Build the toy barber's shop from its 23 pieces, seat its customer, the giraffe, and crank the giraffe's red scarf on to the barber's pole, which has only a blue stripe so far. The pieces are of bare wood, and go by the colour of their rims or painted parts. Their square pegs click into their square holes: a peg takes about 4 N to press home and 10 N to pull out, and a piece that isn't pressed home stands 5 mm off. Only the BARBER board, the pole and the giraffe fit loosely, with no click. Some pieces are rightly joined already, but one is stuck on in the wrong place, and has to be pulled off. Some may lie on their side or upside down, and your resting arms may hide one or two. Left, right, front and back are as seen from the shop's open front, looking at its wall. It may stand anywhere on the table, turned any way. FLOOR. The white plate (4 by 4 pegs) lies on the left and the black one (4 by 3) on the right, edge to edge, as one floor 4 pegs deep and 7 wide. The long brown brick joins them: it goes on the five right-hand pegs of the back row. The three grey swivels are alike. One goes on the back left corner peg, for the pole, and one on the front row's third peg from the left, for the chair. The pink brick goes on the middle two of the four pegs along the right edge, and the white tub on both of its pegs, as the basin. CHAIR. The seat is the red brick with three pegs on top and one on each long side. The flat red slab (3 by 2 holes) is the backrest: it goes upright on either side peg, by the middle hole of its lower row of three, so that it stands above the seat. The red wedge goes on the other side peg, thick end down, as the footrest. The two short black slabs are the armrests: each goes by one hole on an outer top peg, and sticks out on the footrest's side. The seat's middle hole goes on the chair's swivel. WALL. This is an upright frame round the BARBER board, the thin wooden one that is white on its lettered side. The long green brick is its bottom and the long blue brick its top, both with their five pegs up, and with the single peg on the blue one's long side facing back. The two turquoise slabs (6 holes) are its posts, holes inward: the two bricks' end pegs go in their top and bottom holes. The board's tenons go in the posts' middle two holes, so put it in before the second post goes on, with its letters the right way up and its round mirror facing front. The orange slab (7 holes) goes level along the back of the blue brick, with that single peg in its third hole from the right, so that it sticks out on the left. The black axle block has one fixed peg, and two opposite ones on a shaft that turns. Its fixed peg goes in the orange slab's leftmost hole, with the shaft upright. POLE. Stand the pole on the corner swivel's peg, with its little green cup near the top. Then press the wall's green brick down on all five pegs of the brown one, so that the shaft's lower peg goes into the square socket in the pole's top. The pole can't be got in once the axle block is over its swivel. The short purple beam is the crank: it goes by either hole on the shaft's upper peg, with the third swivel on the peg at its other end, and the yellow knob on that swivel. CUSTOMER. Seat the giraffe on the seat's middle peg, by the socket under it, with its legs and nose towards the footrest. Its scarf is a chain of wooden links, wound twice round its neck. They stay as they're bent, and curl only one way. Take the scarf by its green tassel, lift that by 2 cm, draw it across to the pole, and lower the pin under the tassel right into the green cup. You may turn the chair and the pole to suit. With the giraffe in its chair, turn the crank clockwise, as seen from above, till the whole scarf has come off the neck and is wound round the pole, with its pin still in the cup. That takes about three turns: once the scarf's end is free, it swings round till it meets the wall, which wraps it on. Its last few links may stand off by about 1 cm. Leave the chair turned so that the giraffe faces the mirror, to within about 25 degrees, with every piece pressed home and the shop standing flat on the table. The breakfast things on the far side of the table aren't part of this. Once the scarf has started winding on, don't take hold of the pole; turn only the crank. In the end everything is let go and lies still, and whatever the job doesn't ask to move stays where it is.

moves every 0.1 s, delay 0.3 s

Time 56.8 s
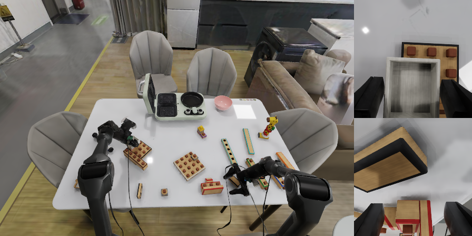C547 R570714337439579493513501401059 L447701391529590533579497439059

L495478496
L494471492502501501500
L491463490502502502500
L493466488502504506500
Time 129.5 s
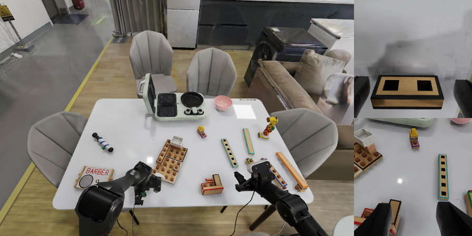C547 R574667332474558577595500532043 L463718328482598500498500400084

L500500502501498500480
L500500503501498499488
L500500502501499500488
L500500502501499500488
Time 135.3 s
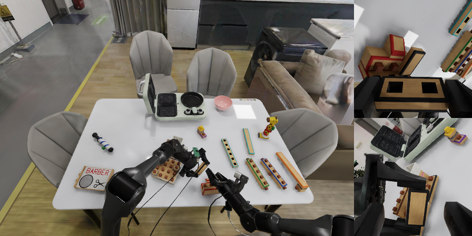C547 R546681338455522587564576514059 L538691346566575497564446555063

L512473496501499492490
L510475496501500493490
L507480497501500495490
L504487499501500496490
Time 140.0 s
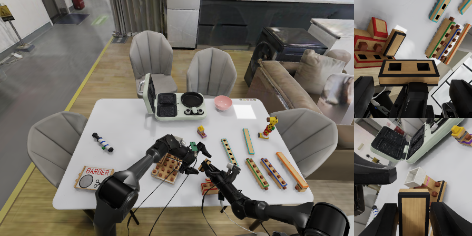C547 R540681347455521587562577514030 L536677345573568499558439555075

R475506499487489492490 L459497505518500510500
R476503497486487490490 L455498506521500512500
R478500494486487489490 L453498508523500513500
R484498492486487488490 L452499507523500513500
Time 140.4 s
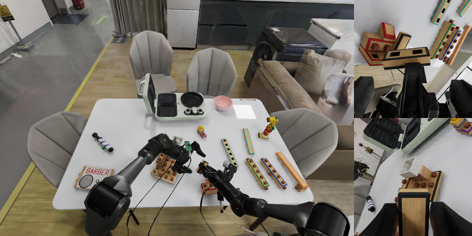C547 R536684347451531581566574511030 L528673344569572504561438548075

R488497490486488487490 L451500507523501514500
R494497490487489486490 L451501507523501515500
R497498490487490485490 L451501508523501516500
R501503493486491484490 L452502508523501516500
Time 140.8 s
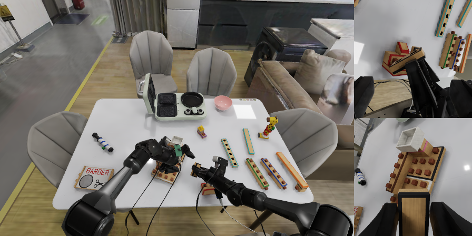C547 R529687345445551567574566511030 L514670342561577520570436532075

R502508495486492483490 L452502508523501517500
R504516498485494482490 L453502507523501518500
R505522500484495482490 L453502507523501518500
R508524500483496482490 L454503507523501519500
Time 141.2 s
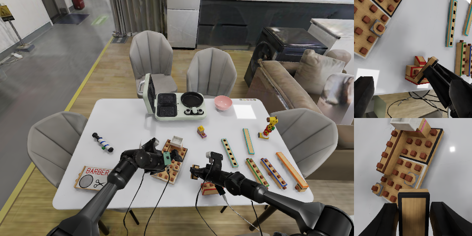C547 R528687342449568553584553513030 L500667339551578536579441515075

R511523500483497482490 L455503507523501520500
R514521498483497481490 L456502507522501520500
R517520497483497481490 L456502507522501521500
R520517495482497480490 L458501507522501522500
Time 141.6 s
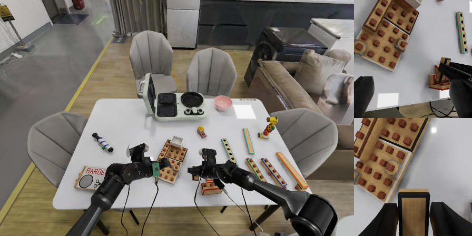C547 R529694344462584539592536513030 L487665334541575552588452500075

R520515494483498482490 L462501508520501521500
R518509492486499486490 L471501511516500517500
R516506488488500489490 L475501512514500516500
R515504486489501490490 L478500513513500515500
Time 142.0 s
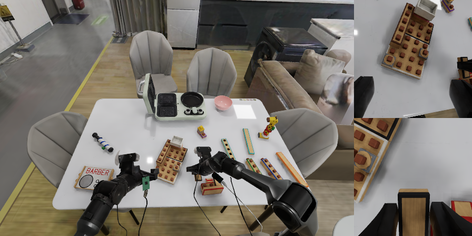C547 R533701346479594525597518514030 L476665329530570565595470489075

R515503485489501491490 L479499513512500515500
R514502485490501492490 L482499514511500513500
R512500485491501493490 L486499515509500511500
R512499484492502494490 L487499515508500511500
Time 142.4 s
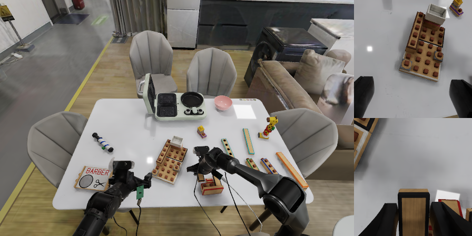C547 R536705347489598517598509515031 L469666327523565572597482485075

R511499482493502495490 L487498515509500511500
R511499481493502495490 L486498515509500512500
R511501479492502495490 L486498515509501512500
R511500479492502495490 L489498515508500511500
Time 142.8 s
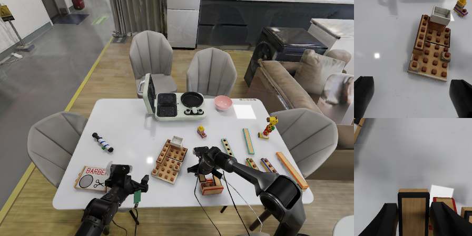C547 R538706347493599515599505516031 L466666325520562576598489483075

R510499480492502495490 L492498517506500509500
R510499481492502496490 L495497517505499506500
R509499481493502496490 L496497518505500506500
R508498481493502496490 L497497518504500505500
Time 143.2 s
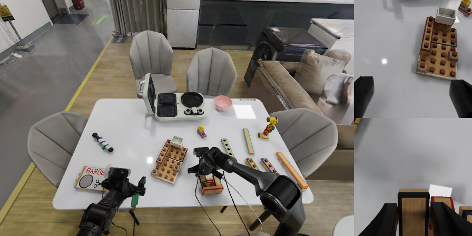C547 R538706346494599514599504516031 L463666324516560578598497482075

R508498481493502496490 L497497517504500506500
R508498484494502497490 L497497515504500505500
R506497488495502498490 L497498512503500504500
R503497492497501499490 L499498508
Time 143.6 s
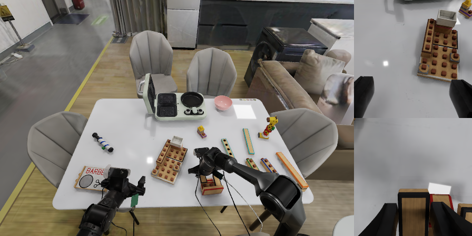C547 R539707345496599512599502515031 L463665325516558580598498482075

R501498495 L500498504
R500499498 L500498501
hold
hold
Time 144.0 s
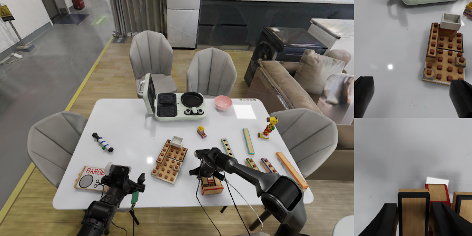C547 R541706342498600509599501514031 L462665328513557581598502483075

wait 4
R501502500501501500490
R502504500502501500490
R502505500
R501504501
R501502502
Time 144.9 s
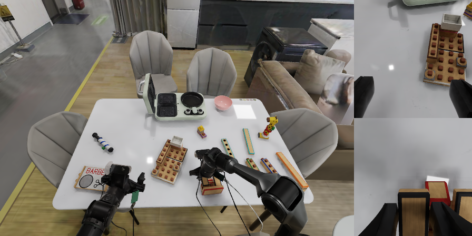C547 R541706342498600508599501513031 L462665328513557581598503482075

R501501502
R501501502
R501501502
R500501502
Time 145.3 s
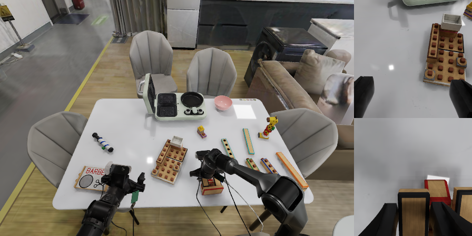C547 R541707341498600508599501512031 L462665328513557581598503482075

hold
hold
hold
hold
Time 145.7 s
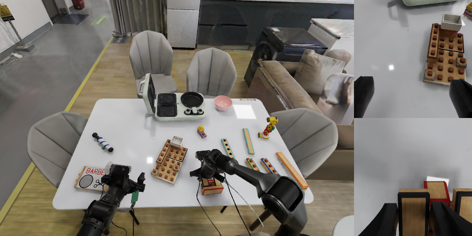C547 R541708341498600509599500513031 L462665328513557581598503482075

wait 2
R501500497
R501500495
R501500495
R500500497
hold
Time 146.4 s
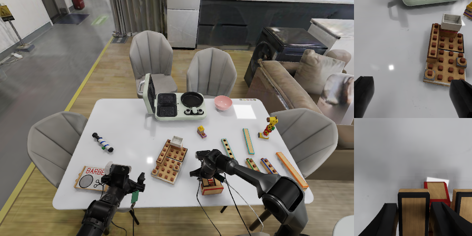C547 R542707341498600510599500513031 L462665328513557581598503482075

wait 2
R500502499
R500503500500501499490
R500503500
R500504500
R501505499
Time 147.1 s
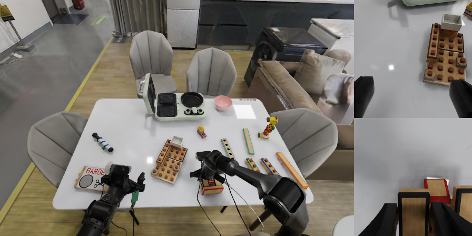C547 R542708340498600510599500513031 L462665328513557581598503482075

R501506499
R502508498
R502509498
R502508498
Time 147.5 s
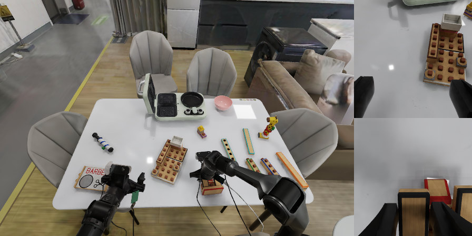C547 R541708340499599511599500512031 L462665328513557581598503482075

R501506499
R502506499
R502506499
R502506499
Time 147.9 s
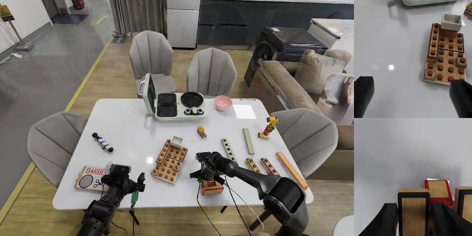C547 R542709340498599511599500512031 L462665328513557581598503482075

R502506499
R501505498
R501505498
R501505499
R501504499
R501503499
R501501499
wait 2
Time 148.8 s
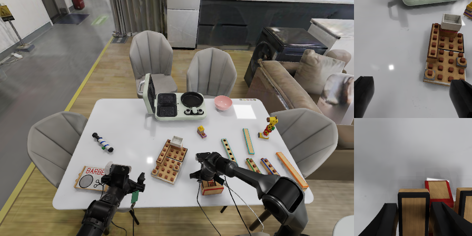C547 R542710340499599511599500512031 L462665328513557581598503482075

hold
R501502499
R501505499499500499490
R502508497498499499490
R503511495497499498490
R503511495497499498490
R504512494497499498490
R504512494497499498490
R504512494497499498490
R501506498498500499490
R498500501500500500490
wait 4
R501504499
R503508498500501499490
R504511496499501498490
R506514494497501497490
R506515493500500496490
R506515492502500495490
R506515493498500493490
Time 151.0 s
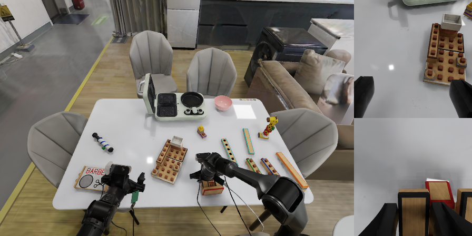C547 R542710340499599511599500512031 L462665328513557581598503482075

R506515494492500491490
R506516493488501496490
R506516493488500502490
R507516491493500504490
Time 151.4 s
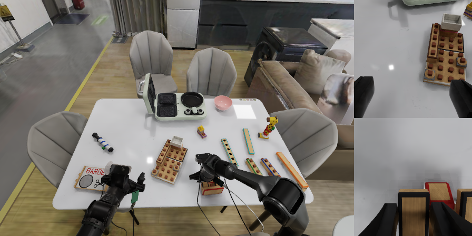C547 R541710340501599514599497512030 L462665328513557581598503482075

R506515491499500505490
R506514491499500500490
R506515492497500495490
R502507497498501495490
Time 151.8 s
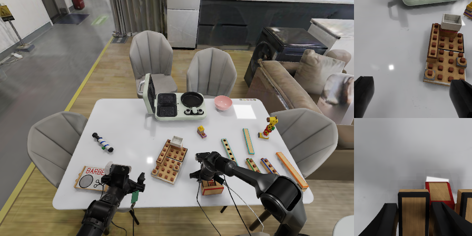C547 R542710341497599511599501512030 L462665328513557581598503482075

R499499502500501498490
R498500502
hold
hold
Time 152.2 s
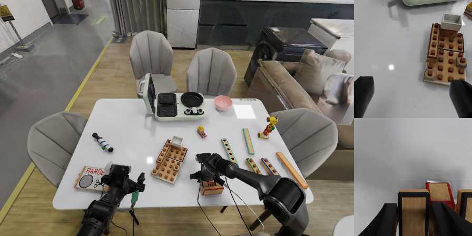C547 R542710340498599513599500513030 L462665328513557581598503482075

hold
R502505498500501499490
R503510496502501499490
R506515494500501498490
R508519491498501497490
R508519491500500495490
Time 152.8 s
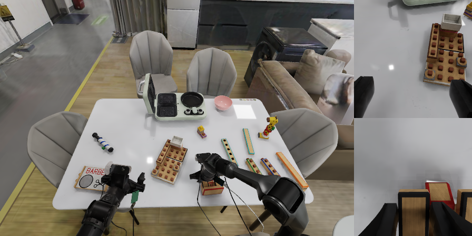C547 R542710340499599514599500512031 L462665328513557581598503482075

R509519490504500494490
R509519491497500490490
R509520493489500488490
R508520492484500495490
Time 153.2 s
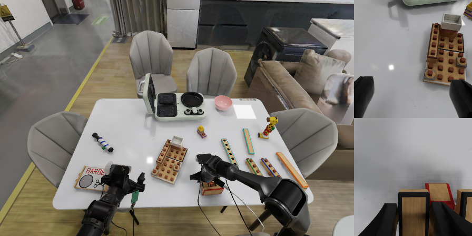C547 R542710340498598518599500512031 L462665328513557581598503482075

R508521491483500503490
R510521488491500507490
R509519488499500507490
R508520489500501499490
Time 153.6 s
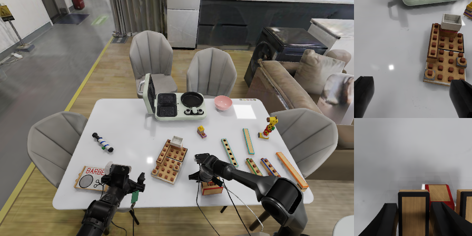C547 R541711341501599515599497512030 L462665328513557581598503482075

R508520491496501492490
R503509497497502493490
R498498504500502498490
R499499503
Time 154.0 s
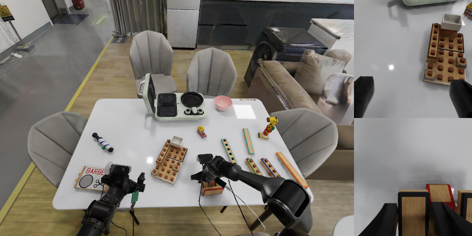C547 R542711340494598517599504513031 L462665328513557581598503482075

R499500502
R499500502
R500500502
R500501502
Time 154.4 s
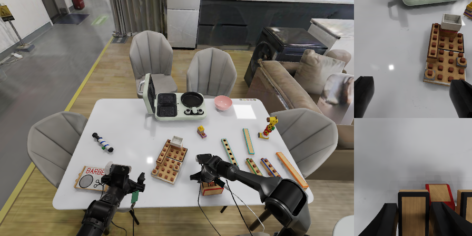C547 R542711340497599517599501512031 L462665328513557581598503482075

R500500502
R499500502
R500501502
R502507498502500499490
R505514494503500499490
R508519490501500497490
R511525487497500496490
R512525486500500493490
R513525485505500491490
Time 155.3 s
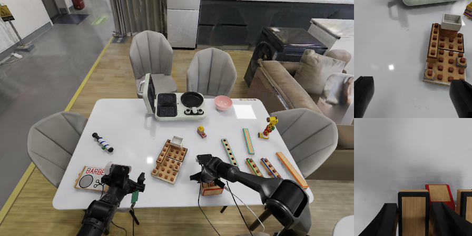C547 R542710340497598520599501511031 L462665328513557581598503482075

R512525487496500487490
R511525489485500484490
R511524489481499490490
R511523488482500497490
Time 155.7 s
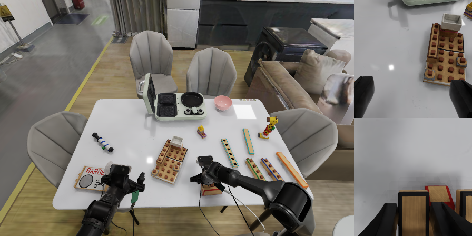C547 R542710340499596529599498511031 L462665328513557581598503482075

R513527485483500502490
R512527485484501504490
R514527482492501506490
R516528479500501506490
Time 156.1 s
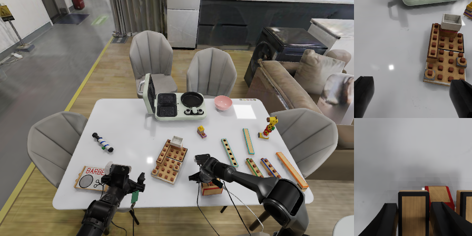C547 R541711341501598519599496512031 L462665328513557581598503482075

R513527482500501498490
R511525487496502489490
R504511497498502491490
R497495506501502497490
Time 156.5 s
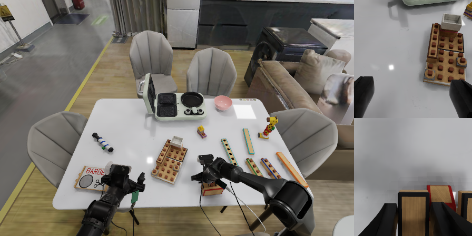C547 R542711340490597522599507514031 L462665328513557581598503482075

R499499503
R500501502
R500501502
R500501502
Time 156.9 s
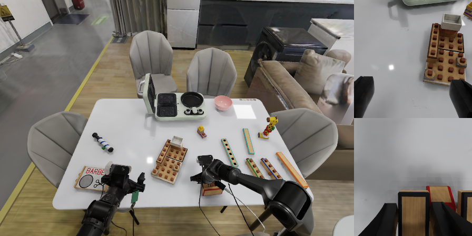C547 R541711340495597523599502512031 L462665328513557581598503482075

R500501502
R500501502
R500501502
R500501502
R499500501500500500514
R499498501500500501514
R499498501501500501509
R498494502
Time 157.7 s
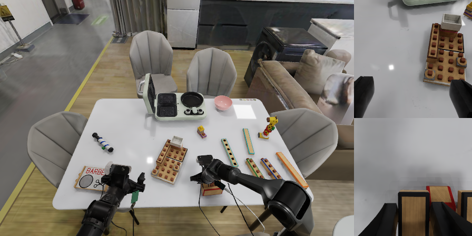C547 R542711340496597522599502511032 L462665328513557581598503482075

R498486501 L502500514503502503500
R498478499 L505500527505503507500
R501469498503499503500 L512501538508507510500
R502461500505499504500 L517501541509509510500
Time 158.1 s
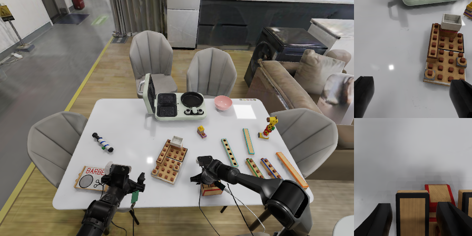C547 R542712340497598521599501511043 L462665328513557581598503482075

R502461501506498505500 L519501538510510509500
R507459502508497507500 L525503534509512508500
R512457503510496508500 L531506532509514508500
R516459503511496508500 L532504528509515506500
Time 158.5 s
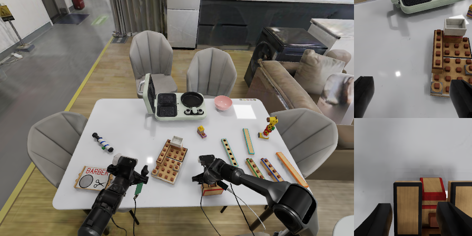C547 R544705338497598522599501512043 L465667341513553584596515476075

R519460502514495508500 L535507523508516504500
R521461502516495509500 L538509519507517503500
R520462503517495509500 L538509515506517503500
R519463504519495508500 L539510510505517501500
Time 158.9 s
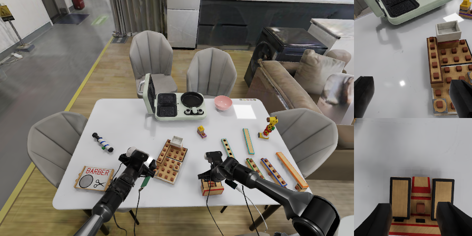C547 R550694337490595530598506516043 L474672352521550584589526463075

R519463503520495507500 L541511506504518499500
R517465503519495507500 L539510503504517498500
R516466502520496506500 L539511499503517497500
R516466501522496505500 L540512496502518497500
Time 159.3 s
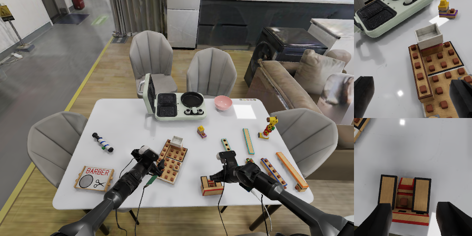C547 R558686336483590541597509521043 L483677356532549581580532449075

R515468502521497504500 L537511494501516497500
R515469502521497503500 L536511491500516496500
R514470501522497502500 L536512487499517495500
R512471502521498502500 L533510487499515494500
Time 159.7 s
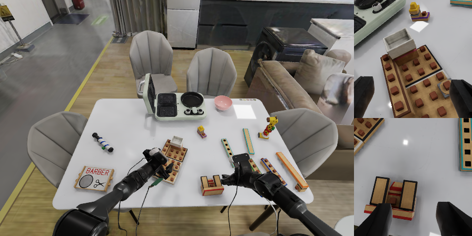C547 R566678333477580556596508528043 L497687357549549572567532432075

R510473503520499502500 L533510483498516493500
R508474504519499501500 L533511481497516493500
R506476505517499501500 L530508481497514493500
R502479508513499502500 L529508478496514493500
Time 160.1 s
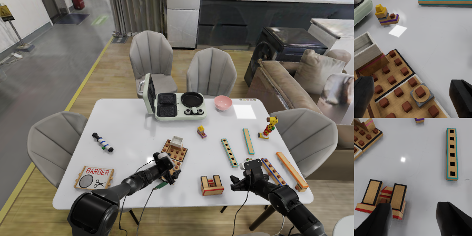C547 R572675330476572566595503531043 L506694354561550561555528421075

R498481511510500503500 L528508475495515492500
R496482512508500504500 L525505477495513493500
R496483513508500504500 L523506474495513492500
R495483513508500503500 L522505472494513492500
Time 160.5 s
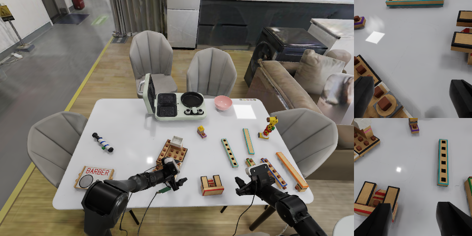C547 R575673328477566572595499532043 L515702348573551546541520411075

R495483512508500504500 L520503474494512492500
R496485511507501503500 L518500477495510493500
R497488508506500502500 L517497480496508493500
R498491506504500502500 L515495484497507494500
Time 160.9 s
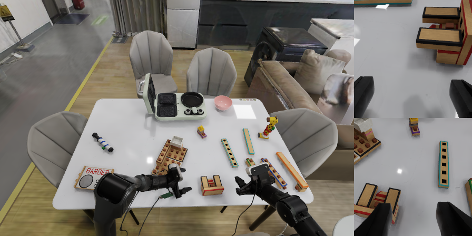C547 R575672329476564573595500532043 L522709340582550529527511404075

R499495503 L513494487497505494500
R499497501 L511492489498504495500
L510491492499502495500
L510490494500502495500
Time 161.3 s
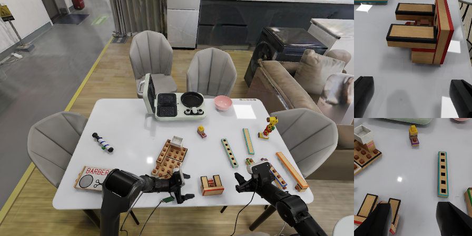C547 R574668331474559576595500532043 L526713334586548517518503402075

L510490495500501495500
L511489496500501496500
L511489495500501496500
L509487497501500496500
